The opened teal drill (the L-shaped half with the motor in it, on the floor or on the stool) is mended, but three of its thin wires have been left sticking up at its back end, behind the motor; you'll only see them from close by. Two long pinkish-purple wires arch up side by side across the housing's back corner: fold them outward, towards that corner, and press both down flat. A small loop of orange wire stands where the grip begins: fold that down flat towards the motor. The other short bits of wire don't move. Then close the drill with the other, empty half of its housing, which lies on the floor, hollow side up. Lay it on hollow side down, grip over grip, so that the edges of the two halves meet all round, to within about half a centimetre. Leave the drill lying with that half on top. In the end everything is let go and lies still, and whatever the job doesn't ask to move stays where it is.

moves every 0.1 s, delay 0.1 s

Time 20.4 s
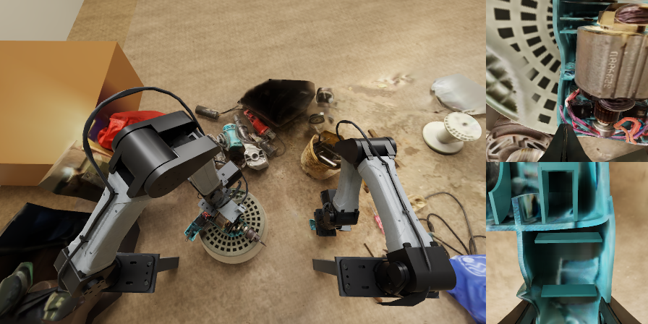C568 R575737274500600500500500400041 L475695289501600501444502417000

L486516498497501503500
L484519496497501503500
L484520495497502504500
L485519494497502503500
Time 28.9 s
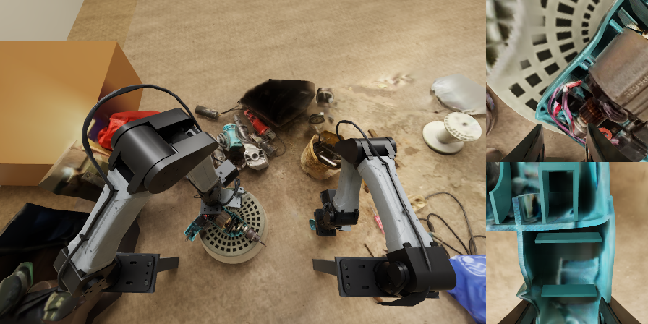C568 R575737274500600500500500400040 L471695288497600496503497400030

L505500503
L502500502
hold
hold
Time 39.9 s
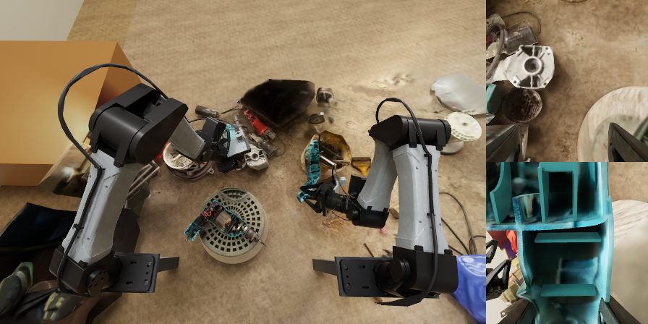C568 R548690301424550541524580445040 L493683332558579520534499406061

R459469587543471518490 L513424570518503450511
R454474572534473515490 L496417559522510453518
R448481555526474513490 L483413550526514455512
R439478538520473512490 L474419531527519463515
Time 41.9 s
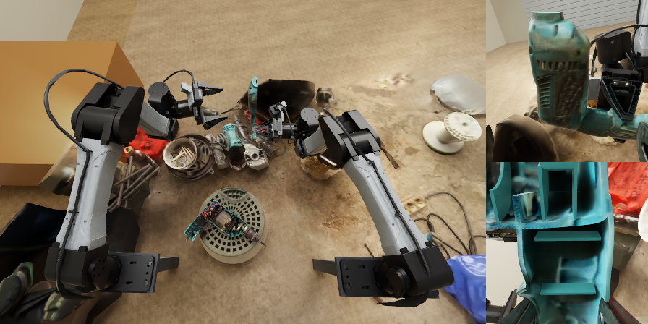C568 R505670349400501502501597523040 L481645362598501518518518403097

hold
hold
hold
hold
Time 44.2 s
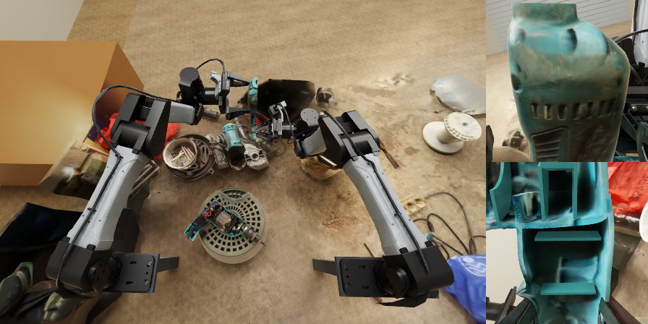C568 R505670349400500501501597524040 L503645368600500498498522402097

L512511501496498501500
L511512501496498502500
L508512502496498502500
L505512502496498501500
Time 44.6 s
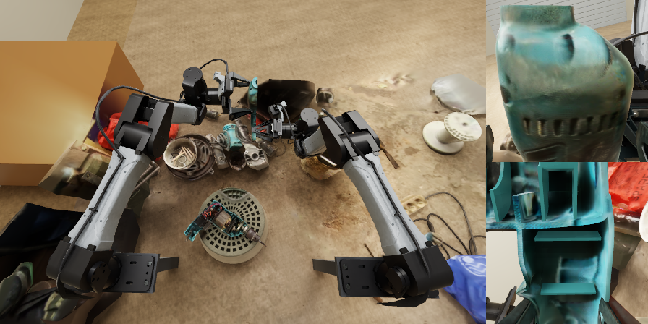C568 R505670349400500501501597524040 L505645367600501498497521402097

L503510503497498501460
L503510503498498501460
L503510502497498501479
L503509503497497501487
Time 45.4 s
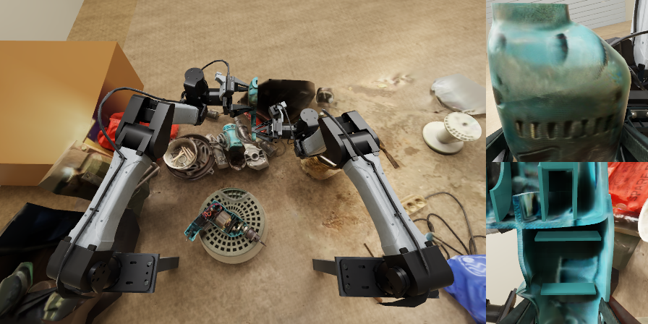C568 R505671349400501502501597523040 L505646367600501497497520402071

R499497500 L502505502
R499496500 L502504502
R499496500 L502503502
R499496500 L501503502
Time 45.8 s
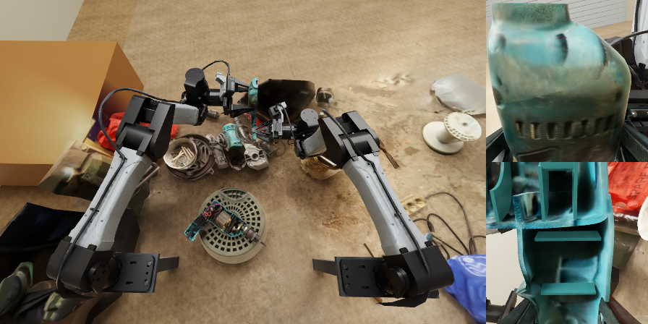C568 R505671349400501502501598522040 L506647368600501497497519402071

R499496500 L501502501
R498497500 L501502501
R498497500 L500503501
R498497500 L500503501
R498497500502500500540 L500502501
R498497500502500500540 L500502501
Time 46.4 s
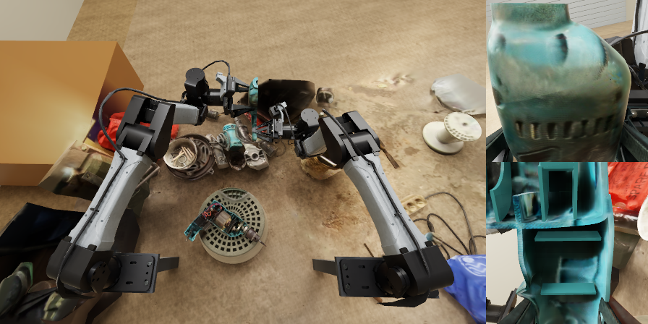C568 R505671349400501502501598522043 L506647368600501498498519402071

R499497500502500500540
R501500502498501500511 L498494495502503499490
R505501504496501499507 L497486496504505498490
R505501504496501499500 L497486496504505498490
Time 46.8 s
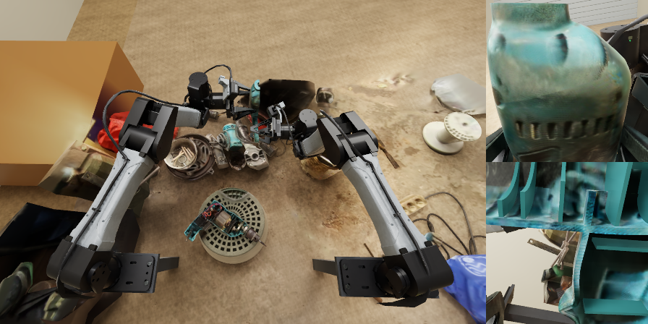C568 R504670348400500500500596527088 L507652369600504503503515401071

R504501503496501499500 L497486496504504498490
R502501502496501499500 L498487496504504498490
R502500502497501500500 L498488497503504498490
R502499502 L499488499502502499490
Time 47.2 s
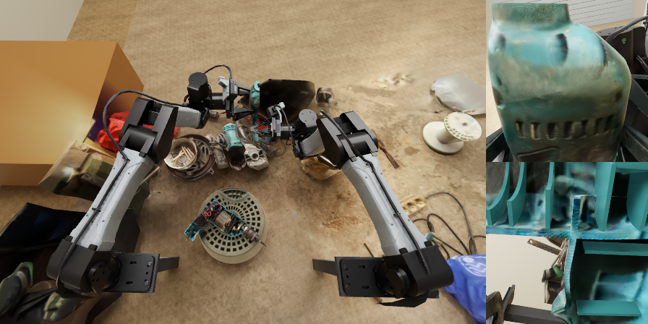C568 R504671348400500500500597525088 L507651368600503501500517401071

R502498502 L499490501
R512498503 L499492503
R522498504499502500500 L499491504
R537497512499506500500 L492490504
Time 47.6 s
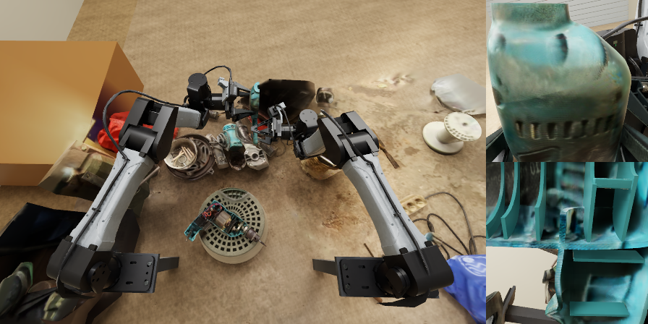C568 R506671349400501502501597523088 L507651367600502499499517401071

R546495519499508500500 L485490503500498501490
R557492528499513500500 L504492495497495505490
R564492532498517500500 L527495488495493509490
R570492532497519500500 L551505471494491517490
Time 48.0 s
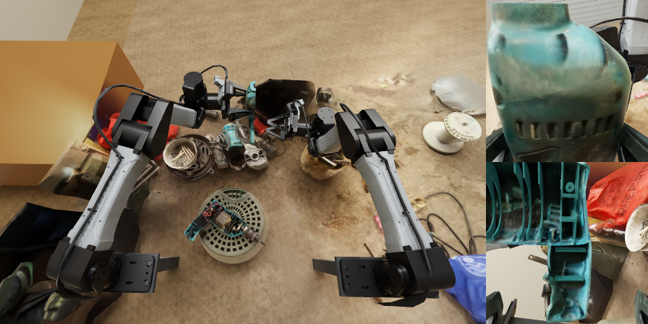C568 R522670356401501514504598521088 L504649366600504501501513401071

R572494532496521500500 L568516455493490525490
R574496529495522500500 L561531436494492534490
R574496527495523500500 L544541429497494540490
R567497521496521500500 L515548426500496544490
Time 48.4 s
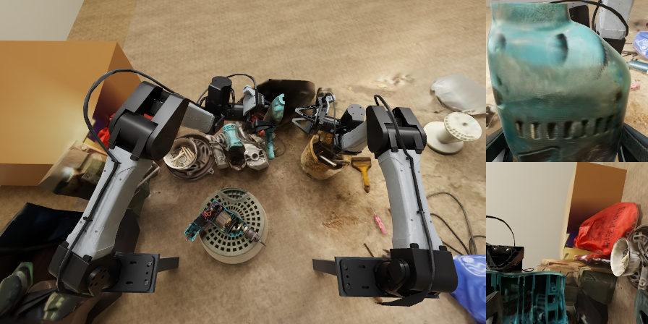C568 R550668366408503539509598515088 L527650344595530503501506400071

R561497517496519500500 L495551425503499545490
R544498512497513500500 L475549423505504546490
R530499508498510500500 L465544421507508546490
R514499505500505500500 L454537419508513545490
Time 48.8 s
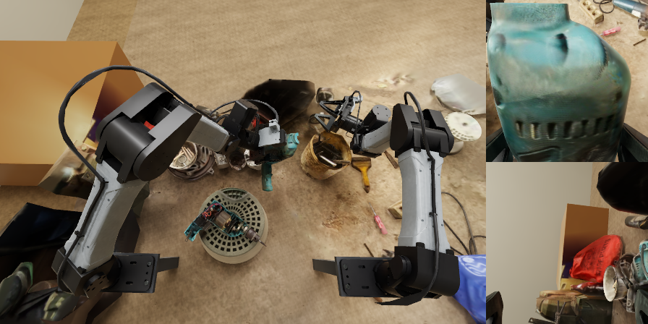C568 R569668371417504555511599510088 L525661320575566502496508400071

R504499503 L447531419508517544490
R499499502 L436526423508520544490
R498499502 L427523427508522544490
R498499502 L417517431507524544490
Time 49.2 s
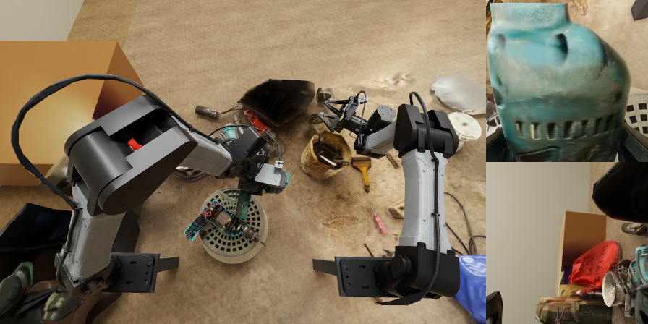C568 R571668371418504557512599509088 L511665295546589498475511404071

R498499501 L411513434507526544490
R499499501 L412517443506526541490
L416522452505525538490
L435540468503518529490
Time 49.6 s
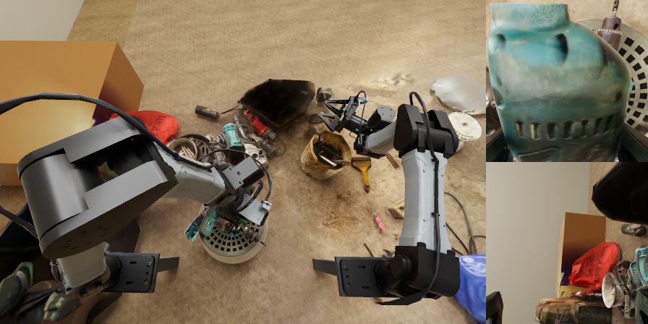C568 R571668371418504558512599509088 L494667279519598498453508412071

L454552482501513522490
L472558492500508515490
L480559495500506512490
L491546499500505508490
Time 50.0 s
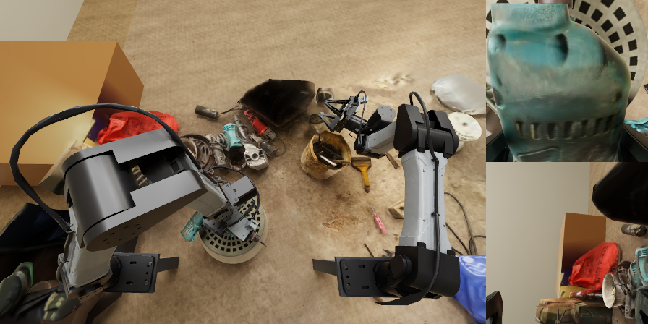C568 R571668371418504558512599509088 L483680273503600498444500417071

L498538502501505506490
L496527500501504506490
L488520495500504508490
L482516491499504509490
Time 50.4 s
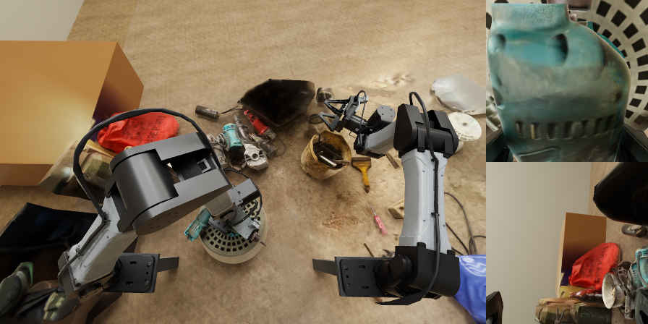C568 R571667371418504558512599510089 L487688276505600500444503417071

L481515490498504510490
L480515490498504510490
L479515489498504510490
L480513489497504510490
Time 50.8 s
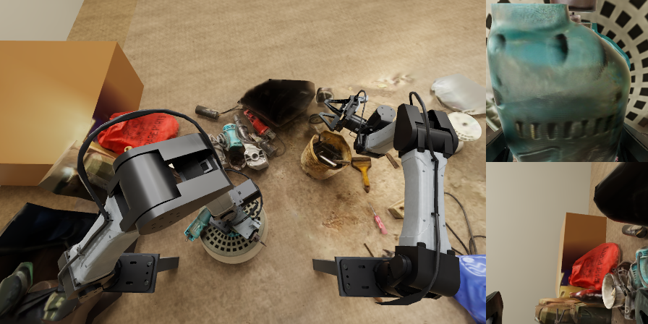C568 R571667372418504557512599510089 L487689276504600501443503418071

L485507492498503507490
L490503496498502505490
L494500498499501503490
L496500498
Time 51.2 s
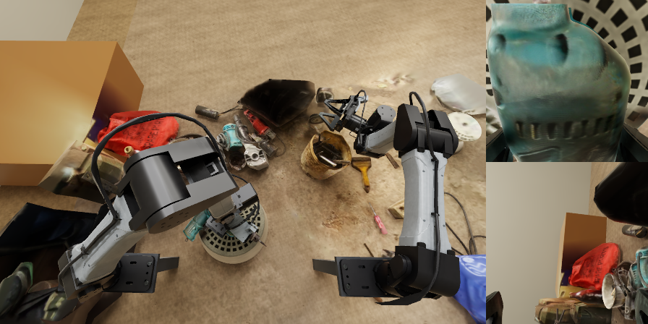C568 R571667372418504557512599510089 L483692274498600500441499419071

L497500498
L498500498
hold
hold
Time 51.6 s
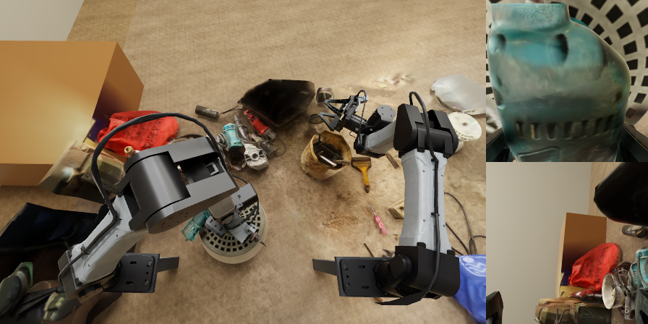C568 R571667372418504557512599510089 L482692274497600499441497420071

hold
L500503499
L500506499
L501508499500499499490
L503506500
L506502502502499497490
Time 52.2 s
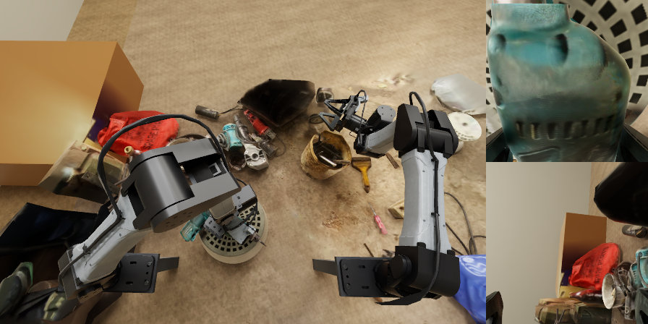C568 R571667372418504557512599510089 L480693273495600498440495420071

L508500504502499496490
L508500505502499496490
L507500505502499497490
L507500504502499497490
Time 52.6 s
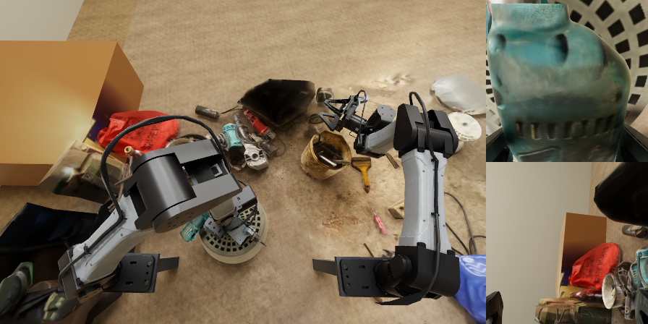C568 R571667372418504557512599510089 L481694272495600498440495420071

L506500504502499497490
L505500503501499498490
L503500502
hold
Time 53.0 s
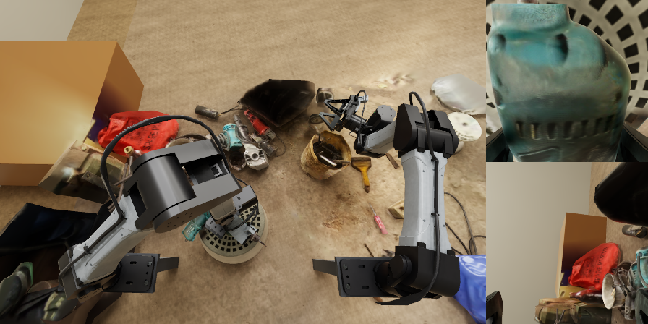C568 R571667372418504557512599510089 L482694273497600499440497420071

hold
L501503501
L501506501
L501508501
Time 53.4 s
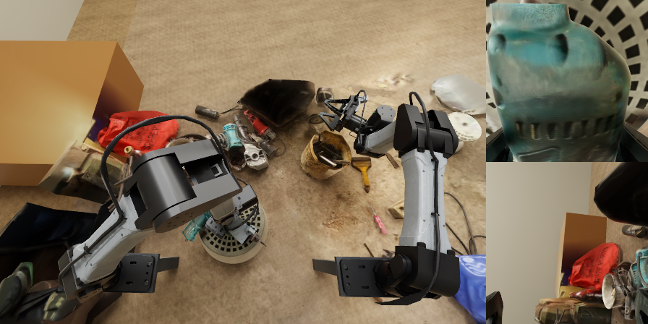C568 R571667372418504557512599510089 L482694273497600499441498420071

L500510501
L500510501
L501507501
L501503501
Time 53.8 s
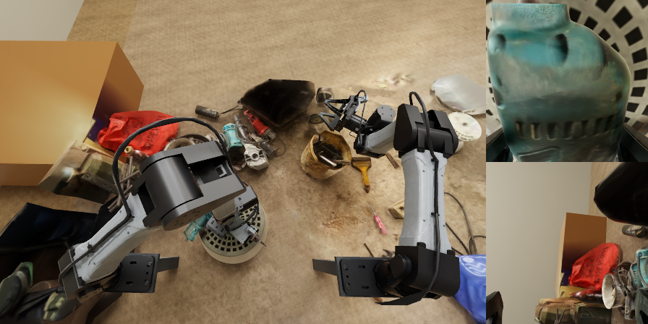C568 R571667372418504557512599510089 L482697273497600499441497420071

hold
hold
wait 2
L499501501500499500528
L499501500500499500528
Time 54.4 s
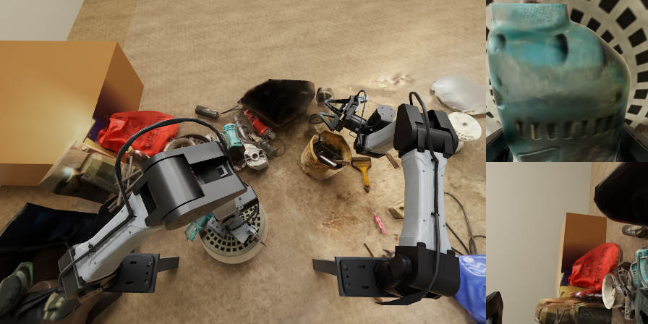C568 R571667372418504557512599510089 L483697274497600499441498419075

L499500500500499500519
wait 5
L501497501
L502493502
L503489502
L503485502
L503481501
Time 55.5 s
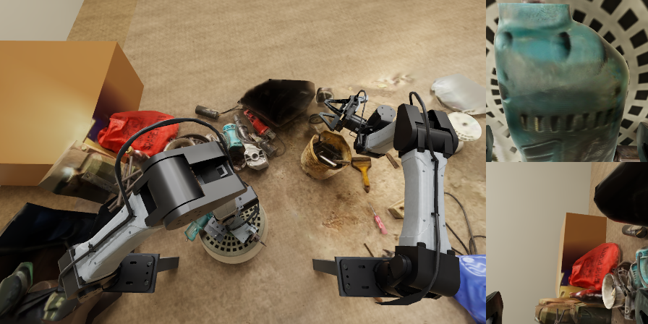C568 R571667372418504557512599510089 L483697274497600499441498419097

L503477502
L503474502
L500474500
L497471498
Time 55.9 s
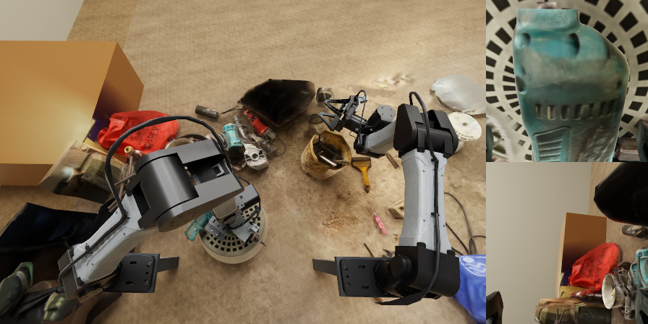C568 R571667372418504557512599510089 L484693275499600500441499419097

L495467497
L495455497
L495446497
L494449497
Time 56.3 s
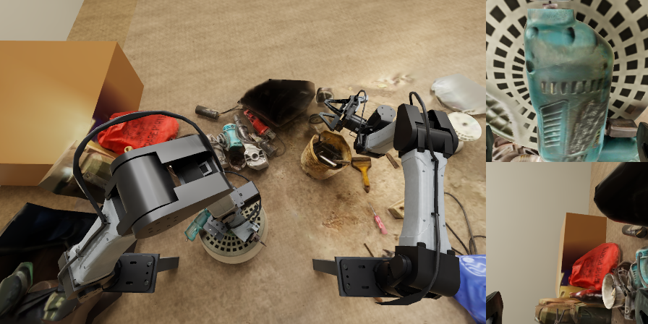C568 R571667372418504557512599510089 L485683275499600500441500419097

L493457496
L489474493498500504500
L486485492497501505500
L488491493497500504500
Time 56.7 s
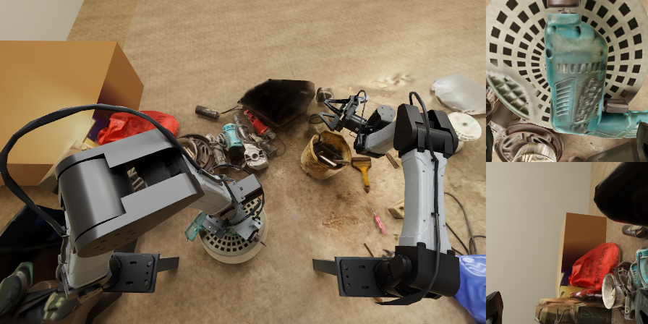C568 R571667372418504557512599510089 L485675275500600501441501419097

L491491495498500502500
L494491496
L494491496
L497491498
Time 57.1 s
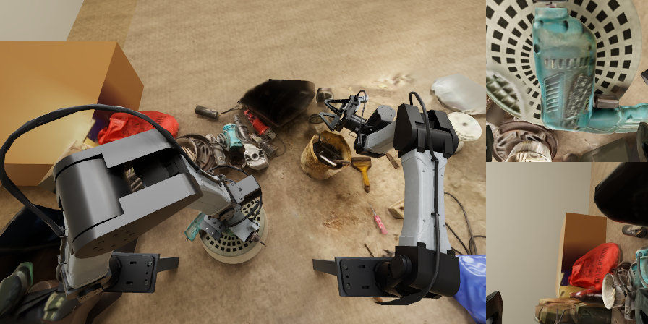C568 R571667372418504557512599510089 L483674274497600500441498419097

L499494500
L499497500
hold
hold
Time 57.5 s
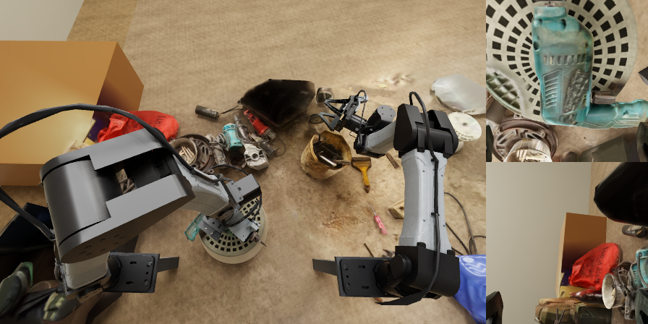C568 R571667372418504557512599510089 L483673274497600499441498419097

hold
hold
hold
hold
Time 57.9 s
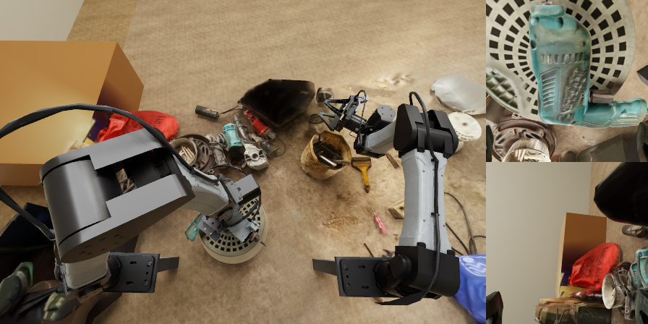C568 R571667372418504557512599510089 L483673274497600499442498419097

hold
hold
hold
hold
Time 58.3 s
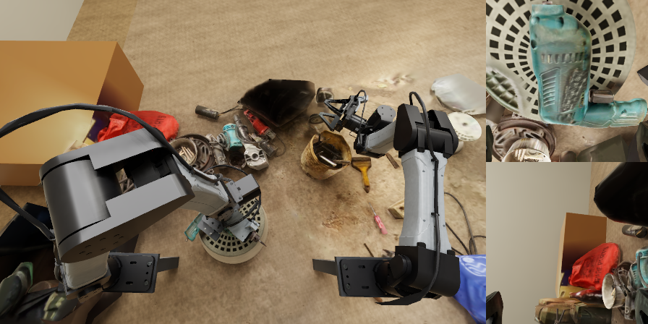C568 R571667372418504557512599510089 L483673274497600499442498419097

hold
hold
hold
hold
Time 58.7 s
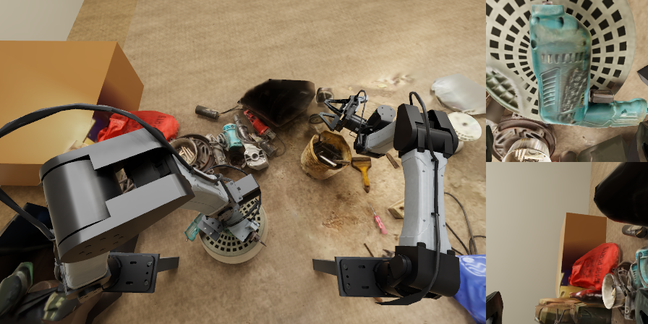C568 R571667372418504557512599510089 L483673274497600499441498419097

done
